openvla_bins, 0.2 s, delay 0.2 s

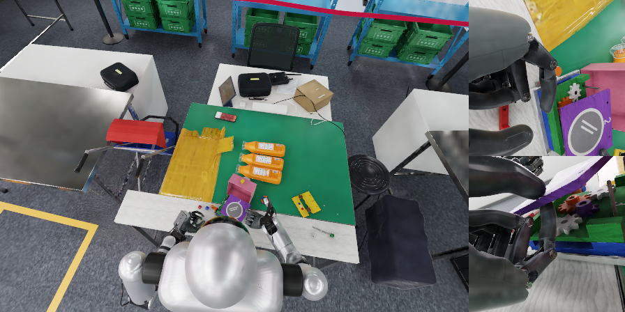R 63 307 1311, -86 -41 29, 10 42 90, 5, tips 24 112 103, 9 122 134, -4 97 79, -24 102 82, -45 98 76. L -164 331 1236, 98 -9 20, 16 92 -36, 18, tips 4 -108 113, -3 -125 139, -11 -95 78, -31 -98 78, -52 -94 71. Camera 1341, 3 -54 -84

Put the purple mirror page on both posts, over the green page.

129 129 128 128 127 128 0 128 128 128 128 128 128 128 128 128 128 128 128 128 128 128 128 128 128 128 128 128 50 128 128 128 128 128 128 128 128 128 128 128 128 128 128 128
